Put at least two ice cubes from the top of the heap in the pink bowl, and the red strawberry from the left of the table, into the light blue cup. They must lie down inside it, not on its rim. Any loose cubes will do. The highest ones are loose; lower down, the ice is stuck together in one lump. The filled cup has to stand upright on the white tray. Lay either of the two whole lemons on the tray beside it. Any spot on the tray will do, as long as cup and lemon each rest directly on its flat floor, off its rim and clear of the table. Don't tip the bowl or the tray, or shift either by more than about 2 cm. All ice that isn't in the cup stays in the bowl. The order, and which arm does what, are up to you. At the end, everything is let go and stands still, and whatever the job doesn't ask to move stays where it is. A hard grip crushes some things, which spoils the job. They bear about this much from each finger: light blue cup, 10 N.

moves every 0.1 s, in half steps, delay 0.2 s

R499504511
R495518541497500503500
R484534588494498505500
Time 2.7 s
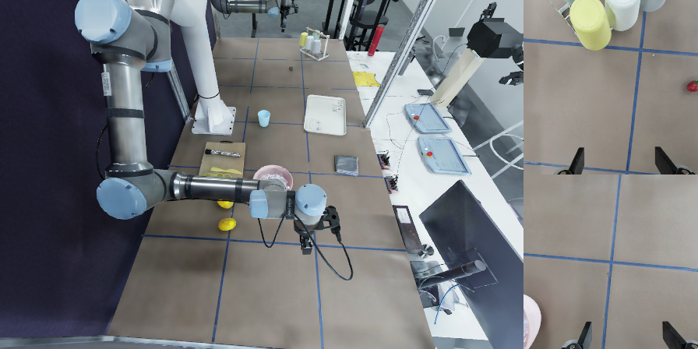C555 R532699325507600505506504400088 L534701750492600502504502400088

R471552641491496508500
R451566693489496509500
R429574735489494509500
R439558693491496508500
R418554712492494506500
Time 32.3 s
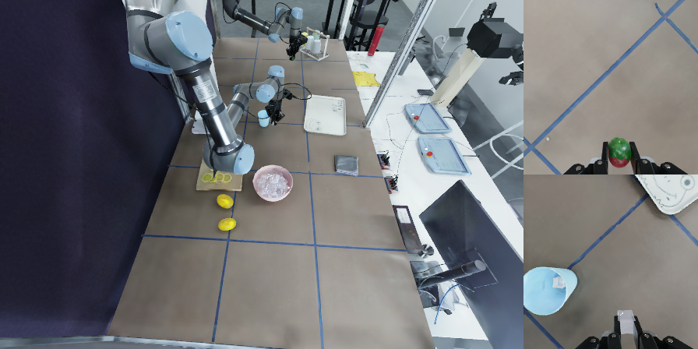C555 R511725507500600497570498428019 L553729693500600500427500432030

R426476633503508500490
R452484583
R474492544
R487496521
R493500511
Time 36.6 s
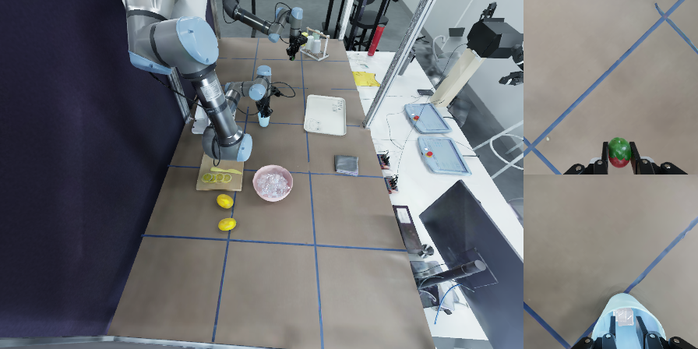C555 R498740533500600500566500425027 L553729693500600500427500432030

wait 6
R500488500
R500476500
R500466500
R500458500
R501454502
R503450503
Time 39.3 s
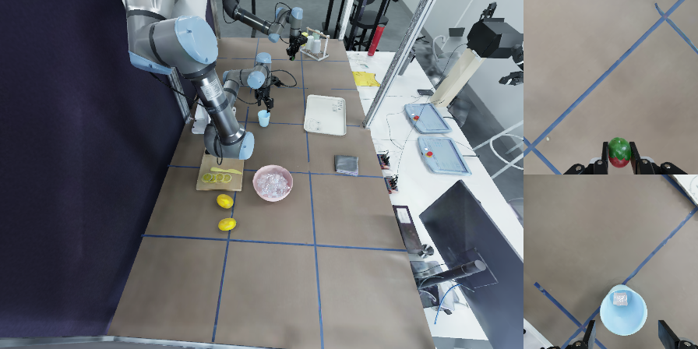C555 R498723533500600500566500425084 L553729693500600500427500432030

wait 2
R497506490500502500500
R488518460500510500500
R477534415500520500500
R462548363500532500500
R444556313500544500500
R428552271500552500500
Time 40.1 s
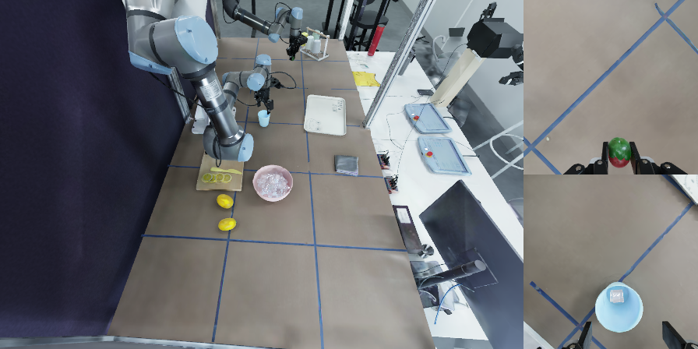C555 R497725529500600500563500422088 L553729693500600500427500432030

R442536312500544500500
R430522296500548500500
R426502287498552501500
R416486272498556501500
R411468273500558500500
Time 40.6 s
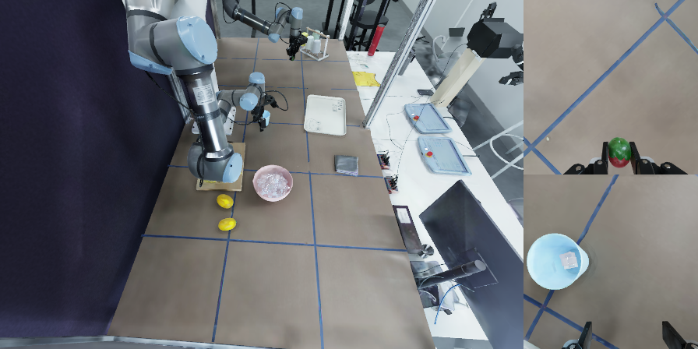C555 R487732497500600500541500409088 L553729693500600500427500432030

R414454291500554500500
R426448325500548500500
R444454372500536500500
R464466418500524500500
R477480454500514500500
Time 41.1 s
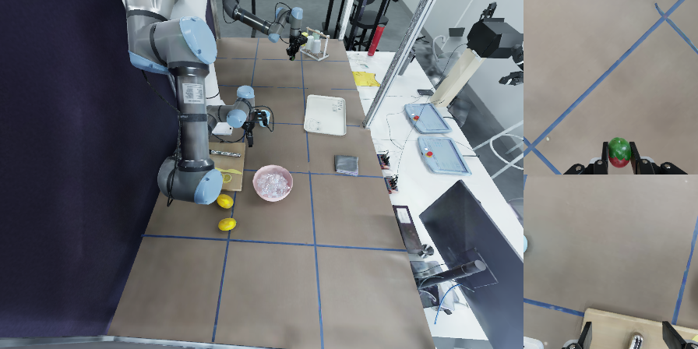C555 R476727468500600500517500401088 L553729693500600500427500432030

R488490476500508500500
R493496488
R495498494
R497500497
hold
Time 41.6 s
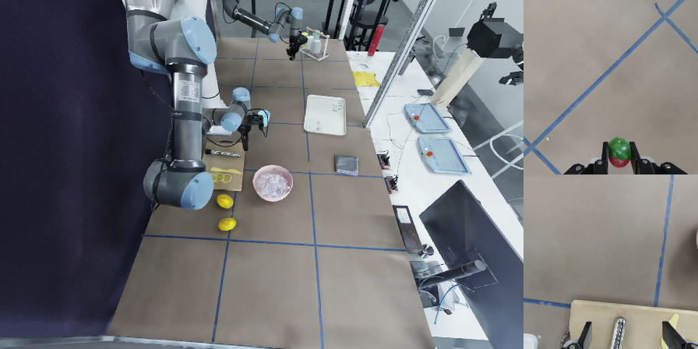C555 R473724461500600500508500400088 L553729693500600500427500432030

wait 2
R499504496
R493514479500504500500
R484528456500512500500
R473546424500522500500
R461558390498530501500
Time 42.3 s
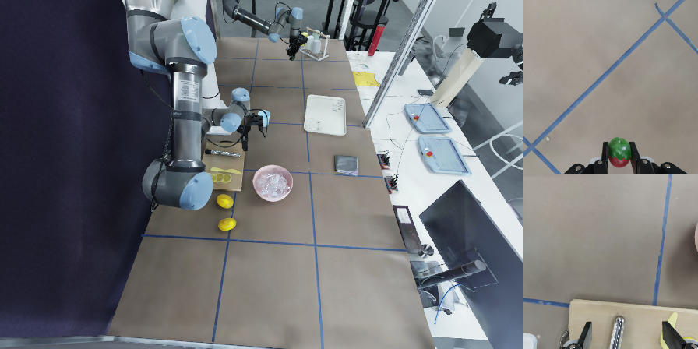C555 R472724459500600500507500400088 L553729693500600500427500432030

R450564357498538501500
R440564329498544501500
R430556304500550500500
R424542285500554500500
R421524275500554500500
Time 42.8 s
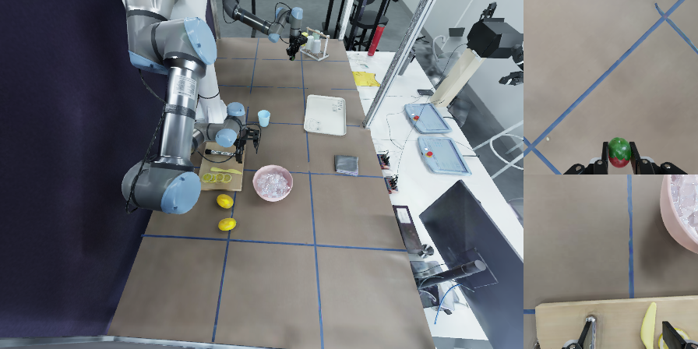C555 R465733440500600500489500401088 L553729693500600500427500432030

R422502269500554500500
R425484277500552500500
R432468292500548500500
R441458315500542500500
R452456348500536500500
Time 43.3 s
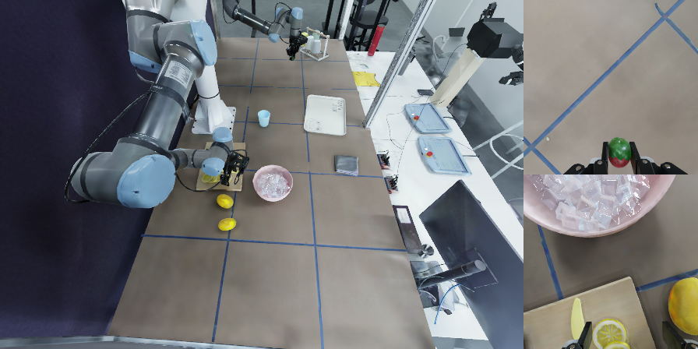C555 R454736407500600500462500408088 L553729693500600500427500432030

R464462387500526500500
R477474428500516500500
R487484456500510500500
R494492477
R497496487
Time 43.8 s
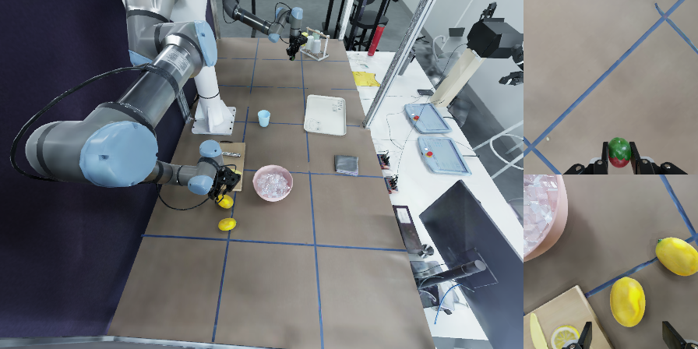C555 R448730389500600500449500414088 L553729693500600500427500432030

R499500493
R499500496
hold
hold
hold
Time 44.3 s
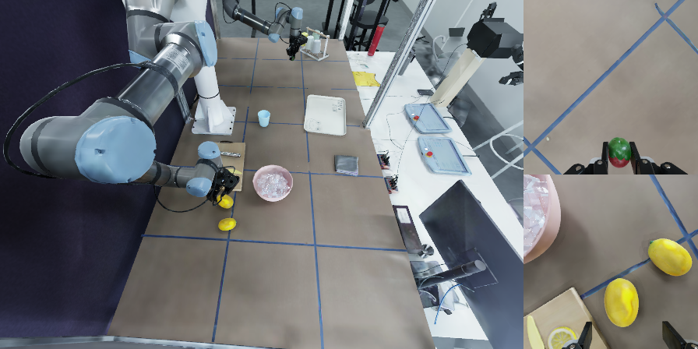C555 R448730387500600500447500415088 L553729693500600500427500432030

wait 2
L505504481
L516512419503500500490
L527522325506498501490
L524532208508496501490
L517526237508496501490
L508520296506498501490
L483520231506496501490
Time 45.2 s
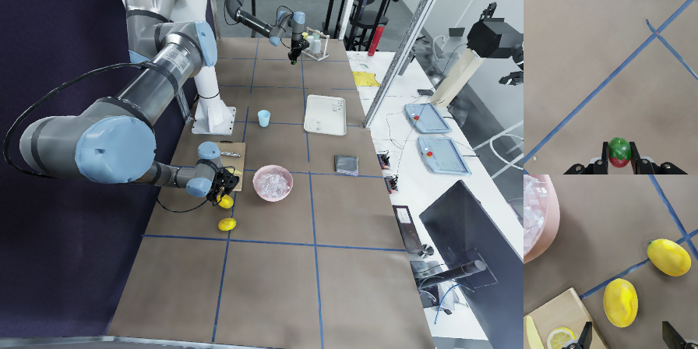C555 R448730387500600500447500415088 L556732671499600503428501431030

L481514291
L445514175504494499490
L449508236
L456504295
L411496216500494497490
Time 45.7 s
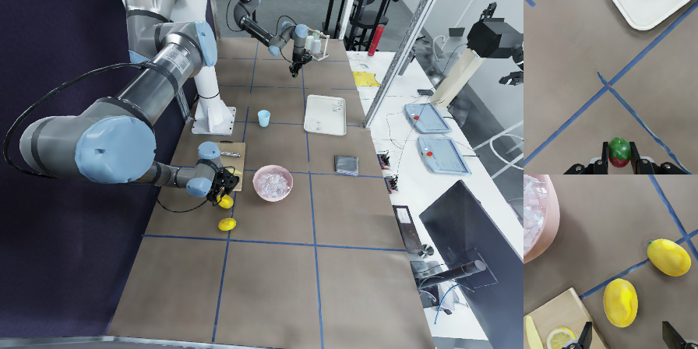C555 R448730387500600500447500415088 L553734634499600506429503429030

L425494277
L365478179497494497490
L388480253
L334458194496492498490
L370464273497494500490
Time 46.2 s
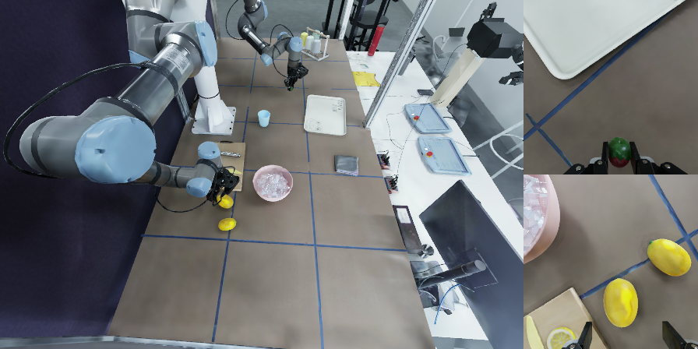C555 R448730387500600500447500415088 L542734597500600506431504427030

L325442237494492499490
L366454309494494499490
L340436293493492501490
L338430307493492501490
L358436340493492501490
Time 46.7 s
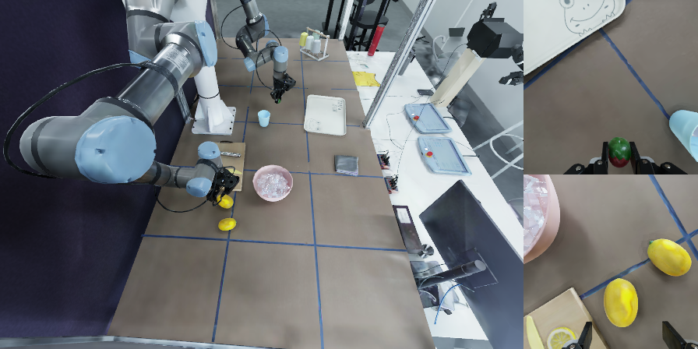C555 R448730387500600500447500415088 L518727557500600504434503425030

L399452389494494499490
L442472439
L477488475
L496498495
L508502506
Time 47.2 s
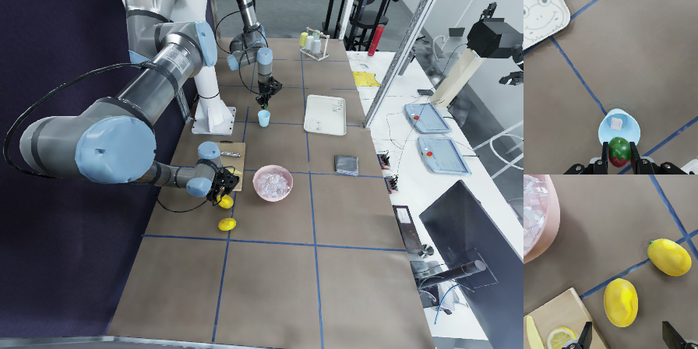C555 R448730387500600500447500415088 L498718533500600500437500422030

L512506511
L512506511
L512506511
L508504509
L505504506
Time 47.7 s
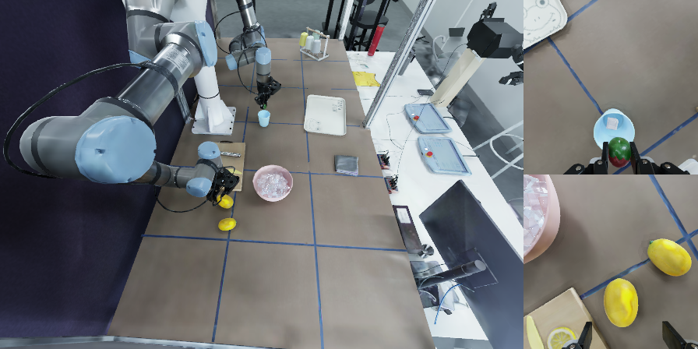C555 R448730387500600500447500415088 L497717533501600500437500422030

hold
hold
hold
L497500497
L497500497
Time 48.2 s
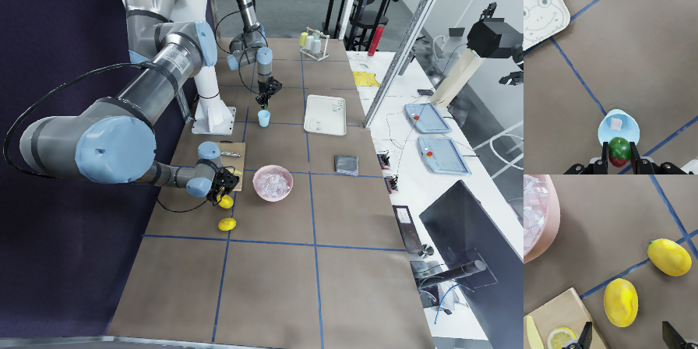C555 R448730387500600500447500415088 L498718534500600500437500422030

L497498497
L497498497
L497498497
L497498497
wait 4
L500510500
L500522500
R504512499500498500500 L498532501
R507522499500494500500 L498542501
R510534497500492500500 L498546504
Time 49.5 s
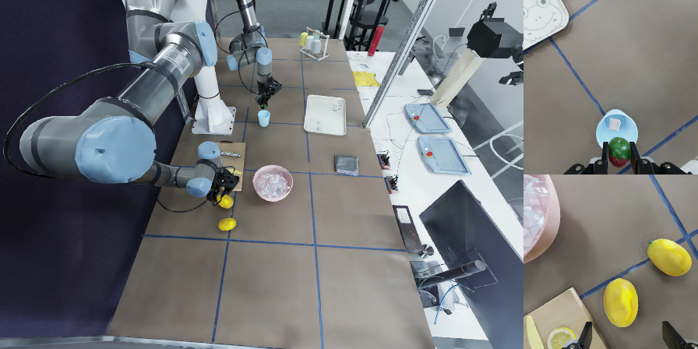C555 R448730387500600500447500415088 L498719533501600500437500422030

R513540497500490500500 L497548503
R512544495500490500500 L497550503
R510548497500490500500 L498550504
R506548498500494500500 L500550503
R504550499 L500550503
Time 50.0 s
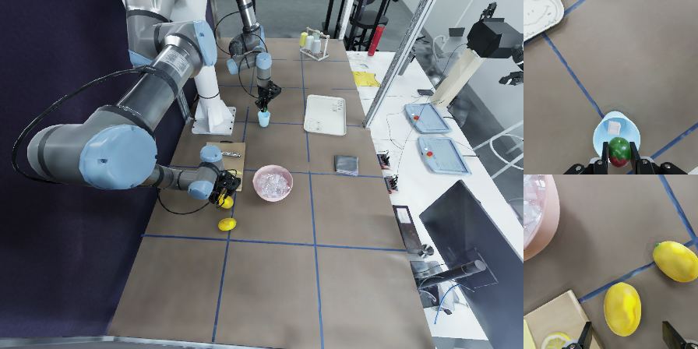C555 R449734387500600500451500413088 L497725533501600500437500422030

R503550500 L501550504
R501550502 L501550504
R501544502 L501546504
R500540500 L501542504
R500532500 L501534504
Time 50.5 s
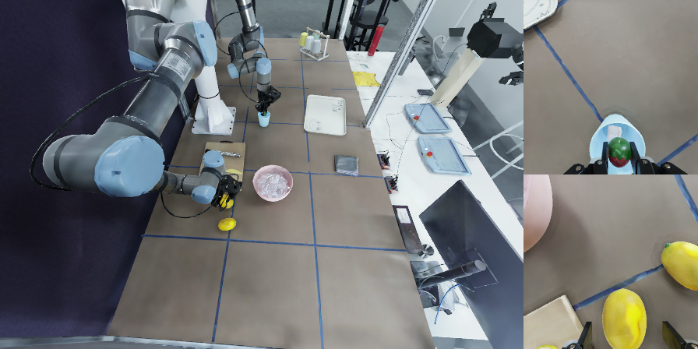C555 R450742386500600500453500412088 L497731533501600500437500422030

R500526500 L500528503
R500518503 L500522503
R500512503 L500516503
R500506503500500500460 L499512506501500502514
R500504500500500500460 L499508506501500502506
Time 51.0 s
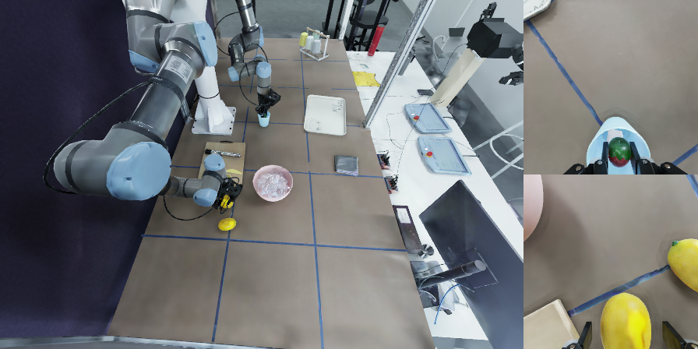C555 R450746386500600500453500412088 L497736533501600500437500422030

R500502500500500500460 L499506506501500502506
L501504504501500502506
R500500500500500500460 L501504504500500500505
R500500500500500500460 L501504504
R500500500500500500460 L503502503
